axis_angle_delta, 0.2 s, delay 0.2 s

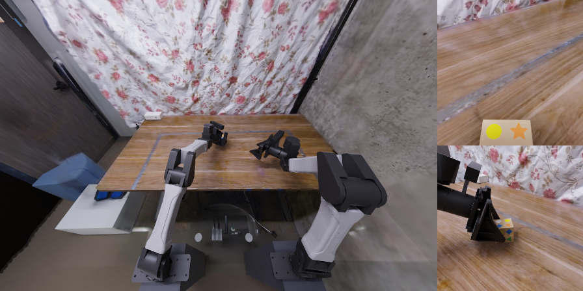R 496 -180 104, 70 70 -15, 71 -71 -2, 74. L 652 13 27, 71 -57 -41, -62 -79 2, 74. Camera 11 36 644, 69 0 -72, -2 -100 -1

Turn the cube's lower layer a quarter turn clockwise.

right position: 0.0 0.0 0.0; rotation: 0.68 0.03 -0.74 0.1
left position: -4.0 3.3 5.0; rotation: -0.30 -0.95 0.07 2.6
